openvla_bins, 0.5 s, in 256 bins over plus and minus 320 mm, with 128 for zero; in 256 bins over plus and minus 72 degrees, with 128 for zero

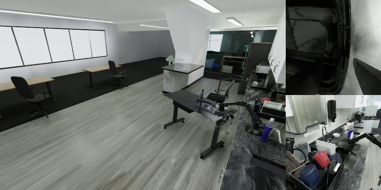R 1416 523 1735, 26 94 20, -73 5 68, 43. Camera 1180, 0 -92 -38

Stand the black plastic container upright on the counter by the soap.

128 128 128 128 128 128 0
